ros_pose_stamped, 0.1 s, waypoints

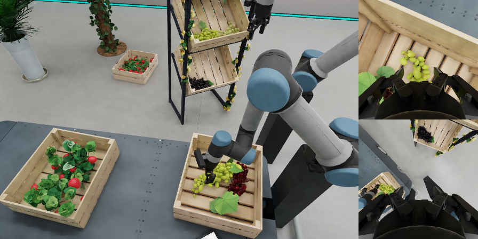R 325 -242 584, 0 1 -100, -64 -76 -1, 85. L 506 305 89, 19 13 -97, 37 -93 -5, 85. Camera 549 861 1123, 10 -66 -74, -99 -15 0
right_pose: {position: {x: 0.3245, y: -0.2421, z: 0.5837}, orientation: {x: -0.939, y: 0.343, z: 0.002, w: 0.004}}
right_gripper: {position: 0.0849}
left_pose: {position: {x: 0.5059, y: 0.3054, z: 0.0885}, orientation: {x: -0.975, y: -0.185, z: -0.109, w: 0.048}}
left_gripper: {position: 0.0845}

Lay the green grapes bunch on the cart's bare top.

right_pose: {position: {x: 0.3245, y: -0.2421, z: 0.5836}, orientation: {x: -0.939, y: 0.343, z: 0.002, w: 0.004}}
left_pose: {position: {x: 0.4902, y: 0.2759, z: 0.1009}, orientation: {x: -0.993, y: -0.021, z: -0.018, w: 0.112}}
left_gripper: {position: 0.0847}
